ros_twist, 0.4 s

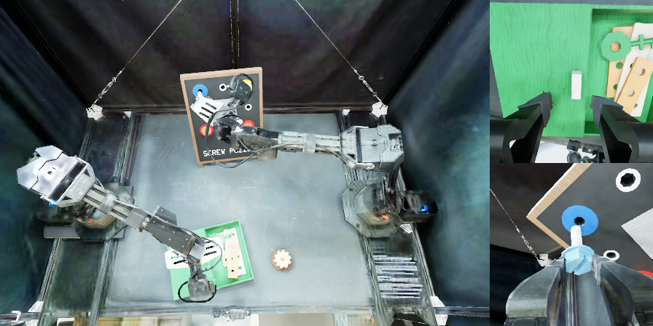R 239 92 304, 81 44 -39, 1 -67 -74, 23. L -160 111 102, 1 2 -100, 25 -97 -1, 36. Camera -286 -20 962, 44 -1 -90, -1 -100 0

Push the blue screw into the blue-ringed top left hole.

right_twist: {linear: {x: 0.017, y: 0.007, z: -0.015}, angular: {x: -0.04, y: -0.03, z: -0.02}}
right_gripper: {position: 0.000}
left_twist: {linear: {x: 0.000, y: 0.000, z: 0.000}, angular: {x: 0.00, y: 0.00, z: 0.00}}
left_gripper: {position: 0.036}
